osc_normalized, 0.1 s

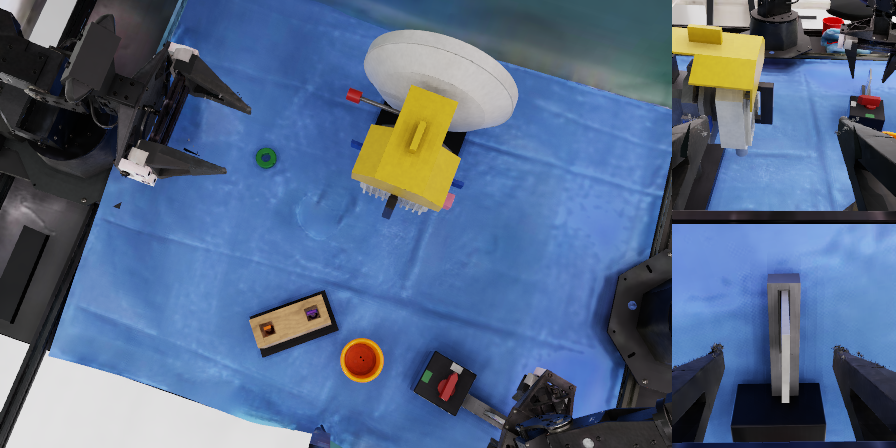R -207 -251 60, 0 0 -100, -97 23 0, 57. L -5 189 283, -1 -99 -10, -100 1 1, 69. Camera -185 8 911, 19 6 -98, 31 -95 0

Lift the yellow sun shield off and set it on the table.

[0.065, 0.022, 0.110, 0.019, 0.026, -0.185, -0.67, 0.000, 0.000, 0.000, 0.000, 0.000, 0.000, -0.99]
